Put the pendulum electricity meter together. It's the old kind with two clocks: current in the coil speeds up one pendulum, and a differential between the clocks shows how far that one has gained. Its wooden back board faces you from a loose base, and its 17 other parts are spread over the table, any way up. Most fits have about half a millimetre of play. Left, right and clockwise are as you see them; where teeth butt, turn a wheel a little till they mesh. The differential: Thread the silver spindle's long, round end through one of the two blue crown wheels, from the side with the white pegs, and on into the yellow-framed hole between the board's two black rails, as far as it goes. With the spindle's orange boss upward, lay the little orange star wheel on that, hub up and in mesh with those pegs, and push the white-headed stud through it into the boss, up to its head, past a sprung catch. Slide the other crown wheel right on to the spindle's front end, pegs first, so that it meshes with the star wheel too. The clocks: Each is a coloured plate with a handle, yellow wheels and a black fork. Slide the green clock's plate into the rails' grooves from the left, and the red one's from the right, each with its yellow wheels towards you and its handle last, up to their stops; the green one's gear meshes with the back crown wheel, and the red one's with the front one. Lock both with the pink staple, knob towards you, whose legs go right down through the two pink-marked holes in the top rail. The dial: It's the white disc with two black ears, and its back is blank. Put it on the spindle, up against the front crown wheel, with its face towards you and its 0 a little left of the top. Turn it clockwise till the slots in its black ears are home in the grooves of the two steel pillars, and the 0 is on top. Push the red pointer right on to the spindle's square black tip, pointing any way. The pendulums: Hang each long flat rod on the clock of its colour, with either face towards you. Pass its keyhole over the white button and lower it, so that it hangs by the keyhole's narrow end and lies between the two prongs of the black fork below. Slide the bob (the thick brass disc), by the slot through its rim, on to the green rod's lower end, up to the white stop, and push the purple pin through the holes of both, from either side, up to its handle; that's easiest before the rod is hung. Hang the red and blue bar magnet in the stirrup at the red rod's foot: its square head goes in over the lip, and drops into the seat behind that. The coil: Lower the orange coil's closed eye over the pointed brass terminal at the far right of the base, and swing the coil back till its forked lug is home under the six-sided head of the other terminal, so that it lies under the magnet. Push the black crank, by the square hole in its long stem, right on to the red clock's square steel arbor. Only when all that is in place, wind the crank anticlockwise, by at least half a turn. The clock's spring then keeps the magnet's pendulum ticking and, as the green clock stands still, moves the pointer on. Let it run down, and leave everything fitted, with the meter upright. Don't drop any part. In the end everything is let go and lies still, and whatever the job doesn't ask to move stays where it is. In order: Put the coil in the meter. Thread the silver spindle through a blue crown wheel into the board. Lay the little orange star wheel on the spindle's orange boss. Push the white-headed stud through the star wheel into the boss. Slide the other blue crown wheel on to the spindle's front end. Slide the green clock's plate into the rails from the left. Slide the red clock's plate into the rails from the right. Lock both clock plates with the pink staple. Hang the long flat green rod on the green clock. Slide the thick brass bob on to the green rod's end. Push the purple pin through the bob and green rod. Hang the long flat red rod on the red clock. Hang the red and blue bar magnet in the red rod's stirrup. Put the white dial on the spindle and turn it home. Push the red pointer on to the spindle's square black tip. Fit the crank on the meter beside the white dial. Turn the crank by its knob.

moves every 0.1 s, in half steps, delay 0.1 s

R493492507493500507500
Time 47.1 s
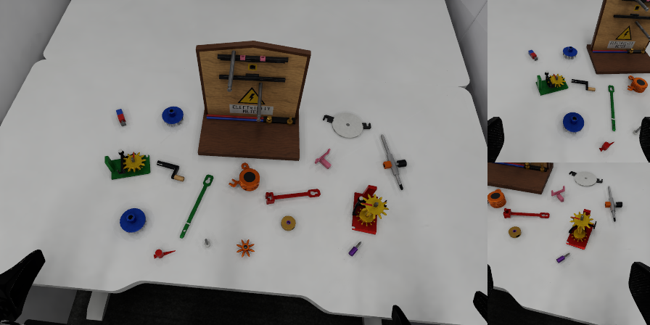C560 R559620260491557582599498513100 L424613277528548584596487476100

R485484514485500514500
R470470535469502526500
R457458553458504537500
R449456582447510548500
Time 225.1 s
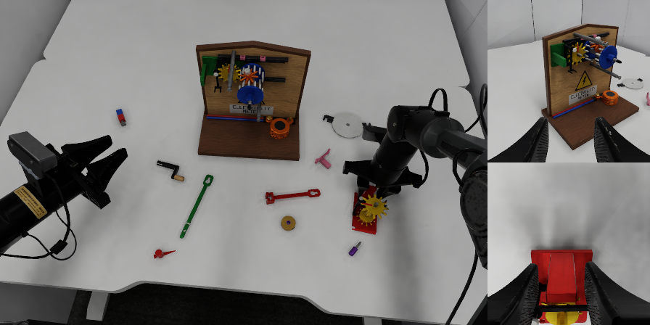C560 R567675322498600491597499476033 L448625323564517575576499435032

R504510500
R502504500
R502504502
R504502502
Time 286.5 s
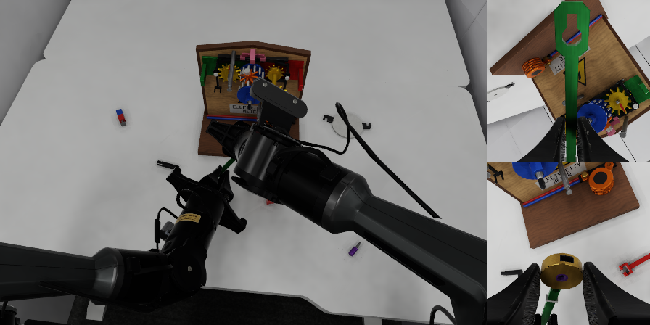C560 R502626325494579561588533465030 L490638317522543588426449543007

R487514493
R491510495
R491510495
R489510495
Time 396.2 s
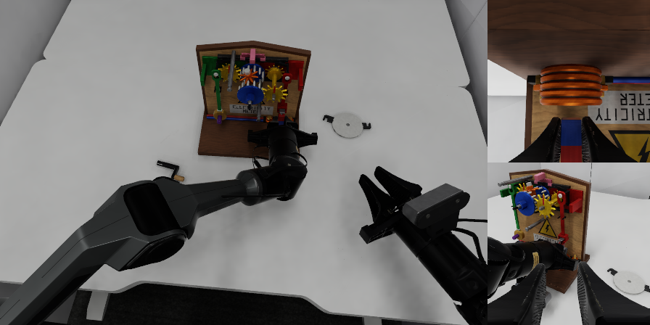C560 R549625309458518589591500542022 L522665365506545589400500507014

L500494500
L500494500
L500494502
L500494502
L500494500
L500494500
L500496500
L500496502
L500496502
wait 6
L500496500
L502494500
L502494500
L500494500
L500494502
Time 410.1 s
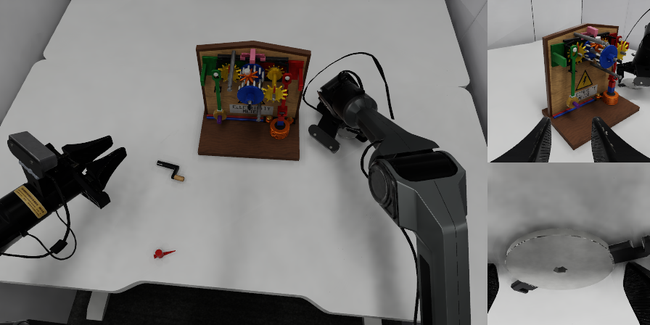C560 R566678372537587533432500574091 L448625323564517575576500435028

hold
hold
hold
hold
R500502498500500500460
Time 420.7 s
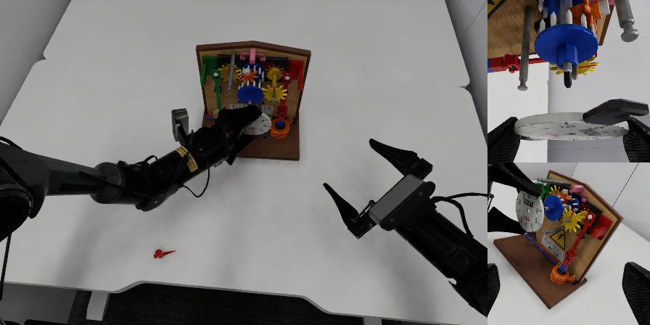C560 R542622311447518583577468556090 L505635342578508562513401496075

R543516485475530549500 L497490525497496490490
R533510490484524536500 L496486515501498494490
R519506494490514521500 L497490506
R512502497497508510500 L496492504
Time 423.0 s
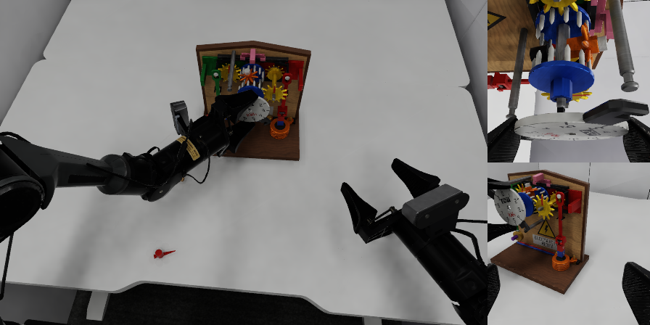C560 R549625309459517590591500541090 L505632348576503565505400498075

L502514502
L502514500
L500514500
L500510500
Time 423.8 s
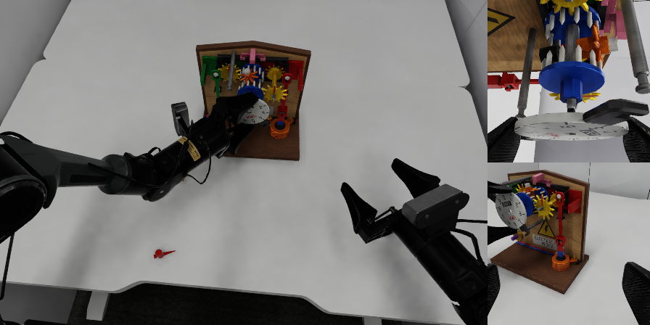C560 R549625309459517590591500541090 L505634348576505565507400500075

L500500504
L501500506
L501500510
L501500510
L501500510
L501500510
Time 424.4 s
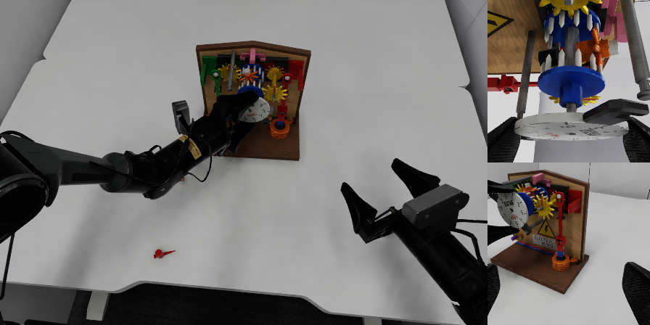C560 R549625309459517590591500541090 L505634349576505565507400500075

L501500508
L500500504
hold
hold
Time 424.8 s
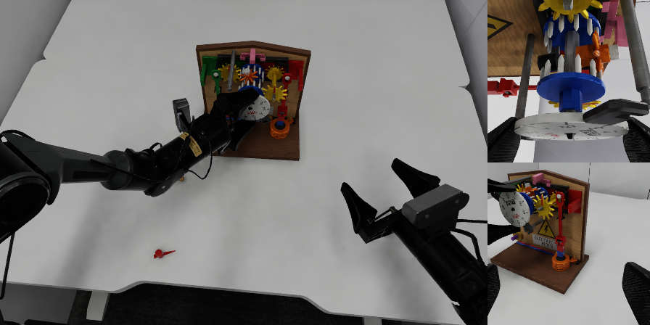C560 R549625309459517590591500541090 L505634350576505565507400500075

hold
L499502508
L500500514
L499500512
L501500508
L501500506
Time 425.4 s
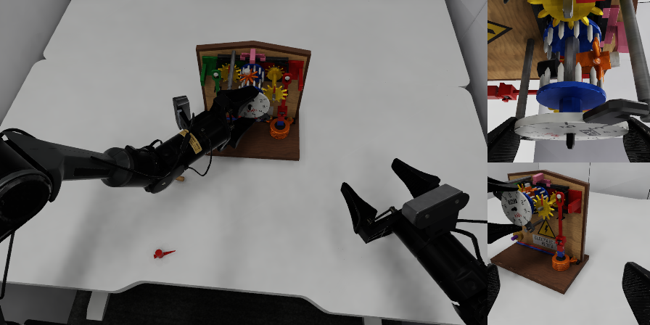C560 R549625309459517590591500541090 L505634352576505565507400500075

L501500506
L501500506
L500500504
hold
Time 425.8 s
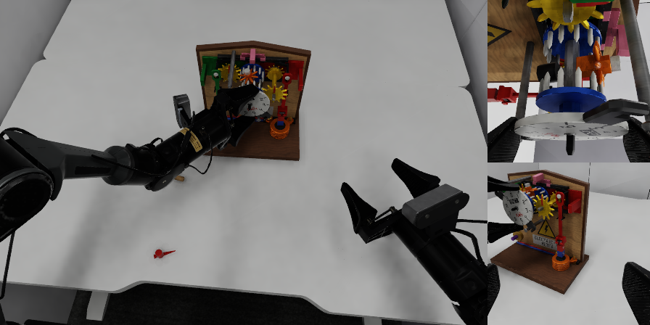C560 R549625309459517590591500541090 L505634353576505565507400500075

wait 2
L500500500500500504490
L500498498501500508490
L502498498501500512490
L502498498504500516490
L502498498504500518490
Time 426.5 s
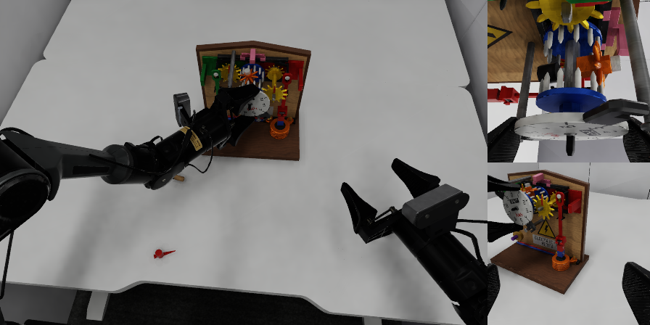C560 R549625309459517590591500541090 L505634353576508565510401500075

L502498498504500520490
L502496500502500520490
L500498500502500520490
L500498500502500522490
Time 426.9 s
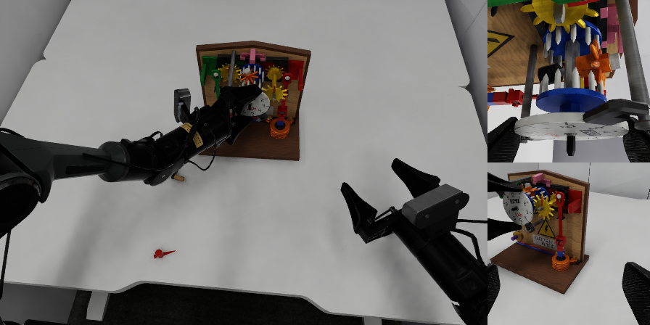C560 R549625309459517590591500541090 L505634353575515565520402499075

L500498500504500522490
L500498500504500522490
L502498500504500522490
L502498500505500524490
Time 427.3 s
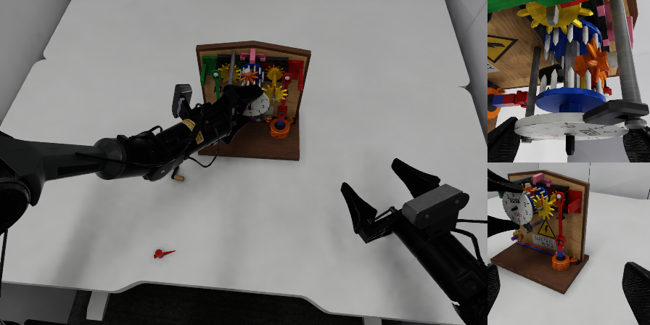C560 R549625309459517590591500541090 L505634353573522564530405498075

L504498500502500522490
L502498500502498514490
L502498500501498508490
L500498500503500506490
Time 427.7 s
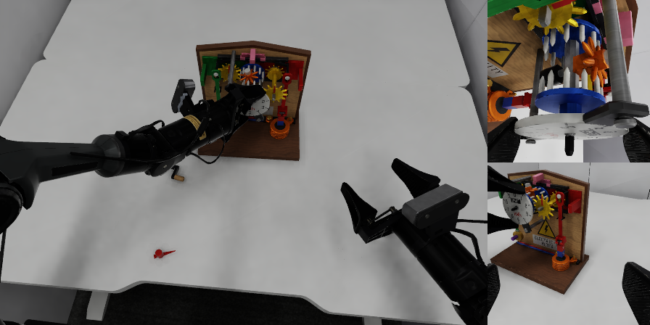C560 R549625309459517590591500541090 L505634353571528565538408498075

L500498500505502506490
L500498500505502506490
L500498500505500506516
L500498500505500506516
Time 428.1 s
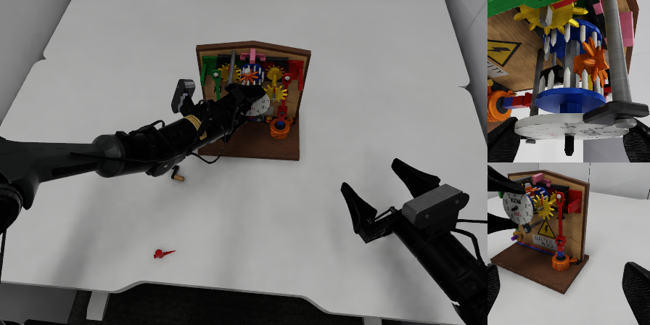C560 R549625309459517590591500541090 L505634353571528565538408498076

L500498500505502506514
L502498498
L502496496
L502496498497500494500
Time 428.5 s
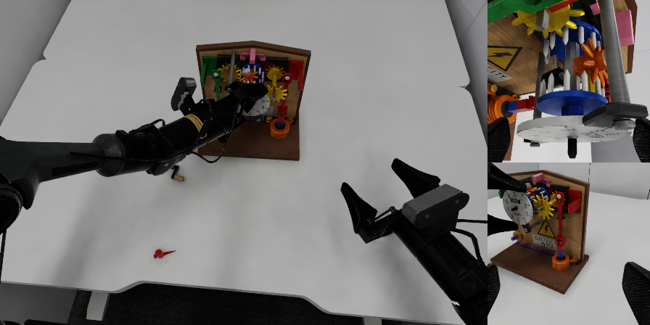C560 R549625309459517590591500541090 L505635353570530565543410495090

L502496498
L502496498
L502496498
L502496498
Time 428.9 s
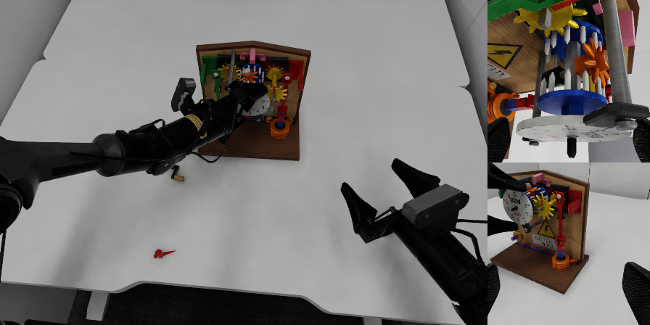C560 R549625309459517590591500541090 L505635353570530565541409497090

hold
hold
hold
hold
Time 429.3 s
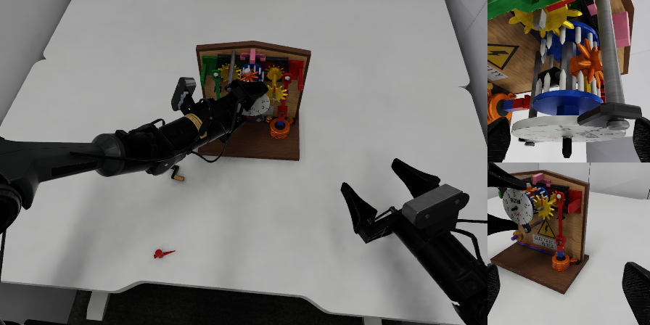C560 R549625309459517590591500541090 L505634353570529565540409496090

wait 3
L491498495
L483494490
L476492484
L472490483
L466494480498496502500
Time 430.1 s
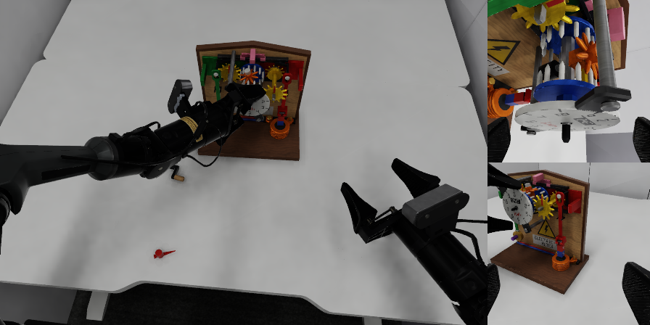C560 R549625309459517590591500541090 L503633350571529564540409496090

L459498476
L446530484490492519500
L437560493482488534500
L418598485466486554500
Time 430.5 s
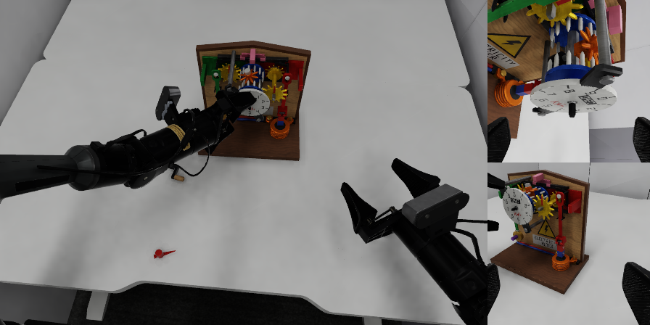C560 R549625309459517590591500541090 L498633346569533564544410498090

L402624472453486565500
L391632445443490571460
L387628424437496571460
L390612395431504568460
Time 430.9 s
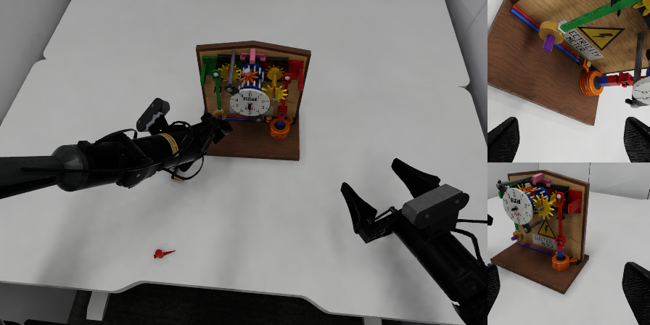C560 R549625309459517590591500541090 L484650340549567556571432519066

L396596376426510560472
L408570357423516553485
L415552346420518545495
L427530347423520536500
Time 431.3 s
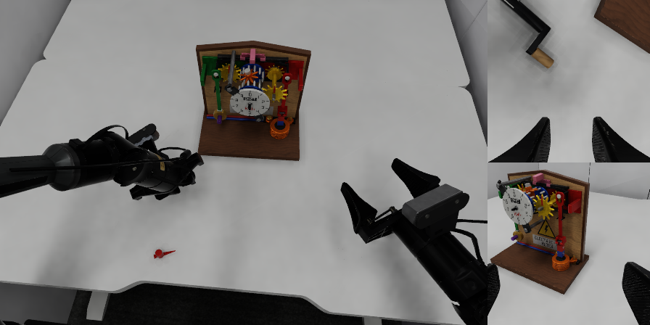C560 R549625309459517590591500541090 L469664321525594523589469533029

L438514352427520528500
L452510372438518519500
L464510389447516514500
L477522422463510510500
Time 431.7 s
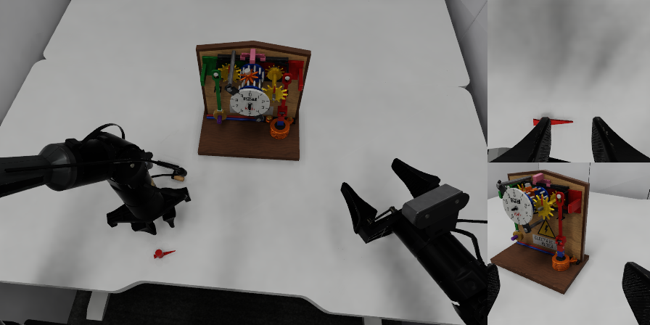C560 R549625309459517590591500541090 L460666301511599488595493529029

L486532449477506507500
L491528471486502503500
L496518480490500501500
L499510488494500501500
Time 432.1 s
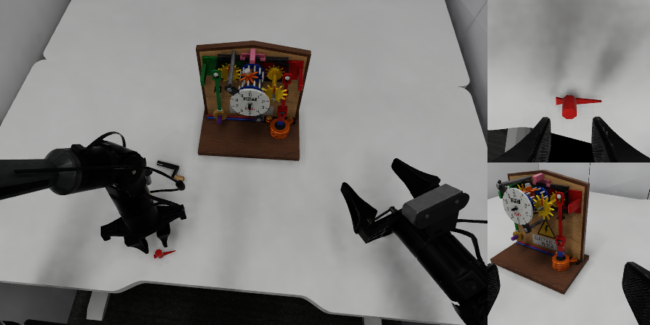C560 R549625309459517590591500541090 L458669294507597477596499527029

L499508490494500501500
L497508490492500503500
L497508488492500503500
L499504492
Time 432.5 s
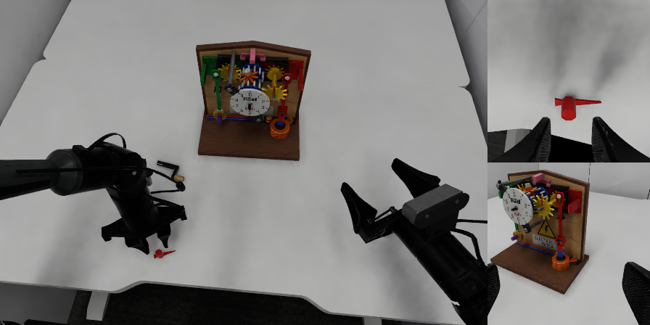C560 R549625309459517590591500541090 L458670294507597477596499526029

L499502494
L500500496
L500498496
hold
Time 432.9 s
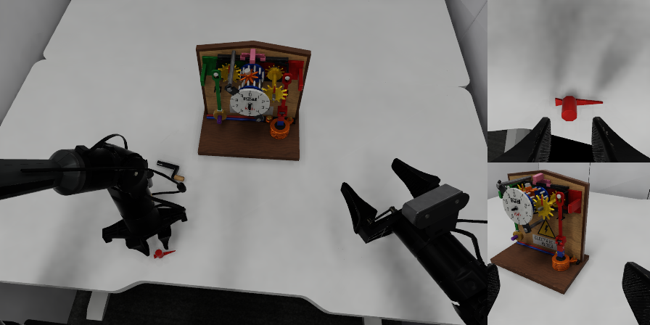C560 R549625309459517590591500541090 L458671293507597475596500527029

hold
hold
hold
hold
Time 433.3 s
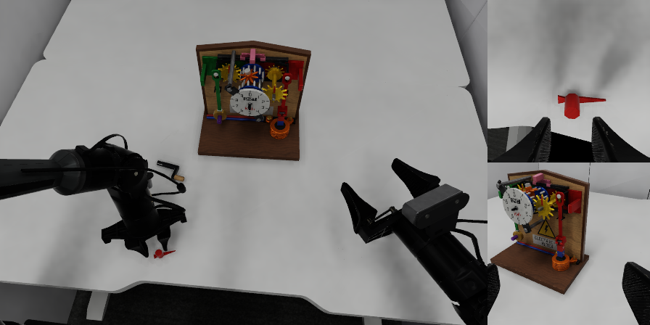C560 R549625309459517590591500541090 L458671292507596474596501527029

hold
L502512500
L502522496
L501528494
L501528494
L500520496
L500518496
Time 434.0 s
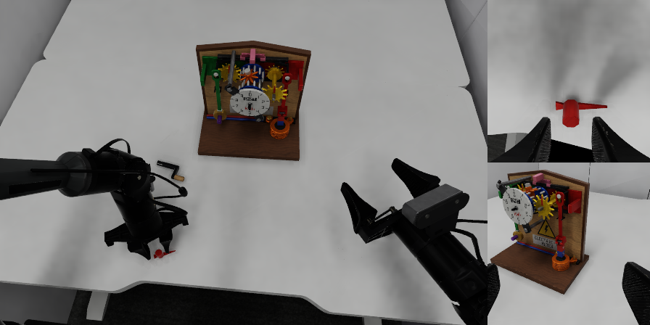C560 R549625309459517590591500541090 L458674292507596474596501527029

L499520494
L499522492
L499524492
L499518494
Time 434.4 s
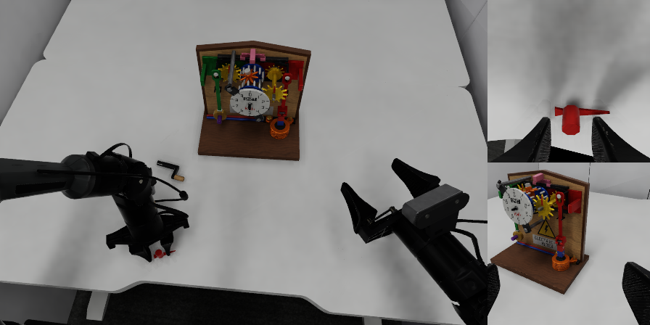C560 R549625309459517590591500541090 L458676291507596474596501527029

L500512498
L500508498
L500506498
L500506498
L498506498
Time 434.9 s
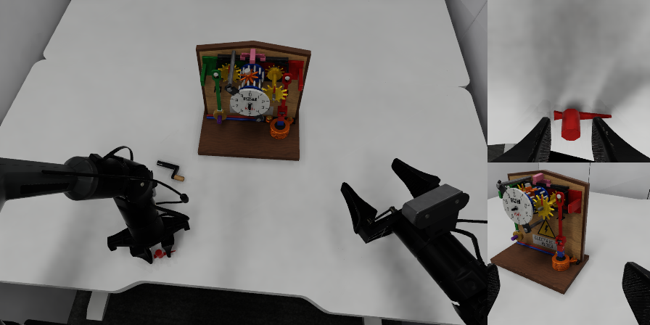C560 R549625309459517590591500541090 L458677291507596474596501527029

L498504498
hold
hold
hold
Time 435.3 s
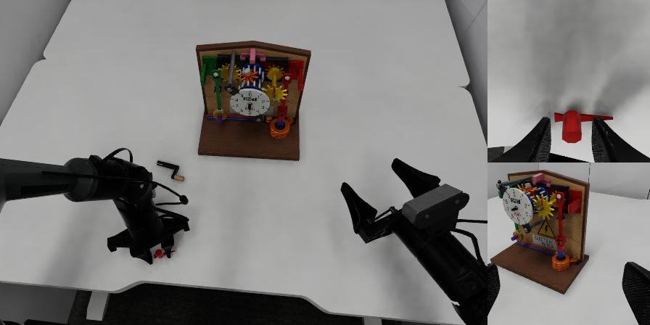C560 R549625309459517590591500541090 L458678291507596474596500527029

hold
L500500500500500500471
L500500500500500500471
L500500500500500500485
L500500500500500500488
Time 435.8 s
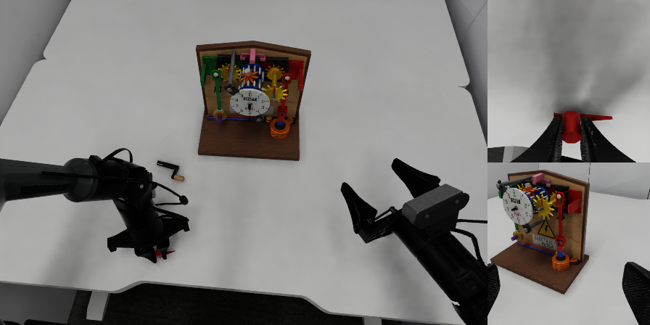C560 R549625309459517590591500541090 L458678291507596474596500527012

L500500500500500500488
L500500500500500500488
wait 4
L511490505504502496490
L519480510505502493490
L554480530518506480490
L584480553529510469490
L617476578544514457490
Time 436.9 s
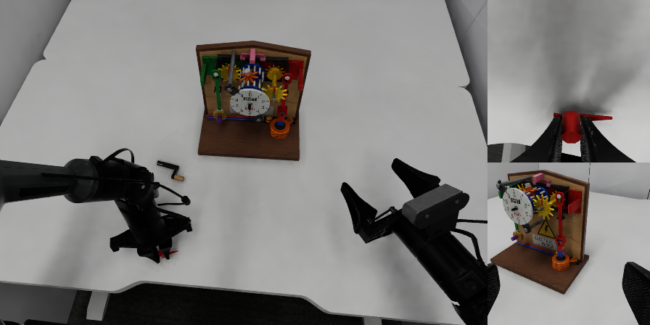C560 R549625309459517590591500541090 L461677291510597477597496524012

L635472592553514452490
L642462601561514453490
L644454605565512455490
L639440612572508458490
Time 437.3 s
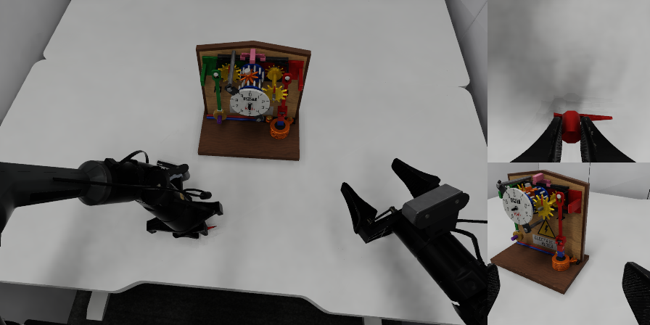C560 R549625309459517590591500541090 L482674304533594502594467511012

L631428615578504461490
L615410618585498469490
L606394621592492474490
L575382617597482487490
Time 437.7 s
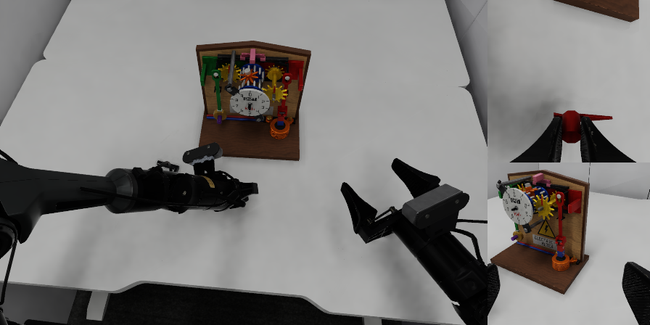C560 R549625309459517590591500541090 L502665321551578536585449490012

L550374611598472497490
L510378591594460514490
L484380574587452523490
L461398548570450531490
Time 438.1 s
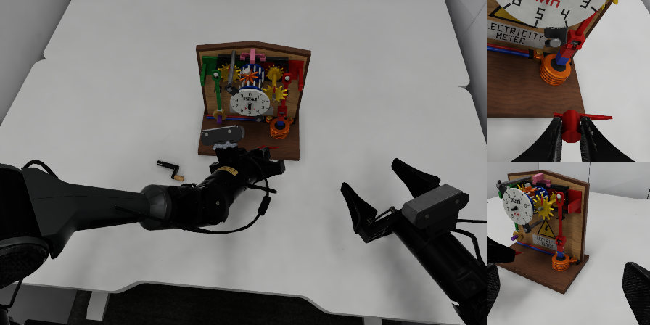C560 R549625309459517590591500541090 L510649336543548576588459477012

L451414531556452532490
L459440529537464524490
L469458532524476516490
L484472524513486505490
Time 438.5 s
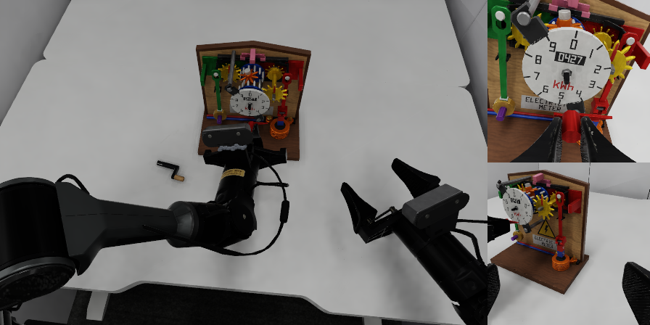C560 R549625309459517590591500541090 L504639342517529594597480488012

L494478517506494499490
L497480512504496498490
L497480512
L499480512504498498490
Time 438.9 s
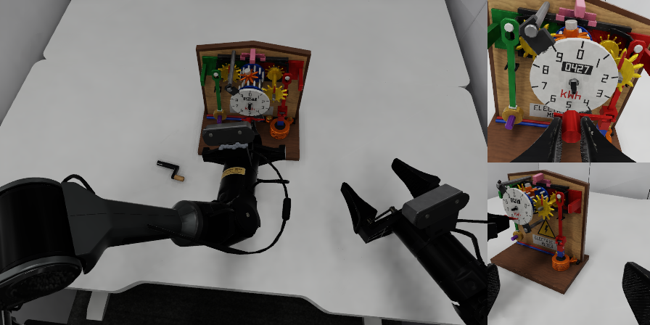C560 R549625309459517590591500541090 L503638343513527595598483491012

L499482512504498496490
L501484508
L499488506
L500490504
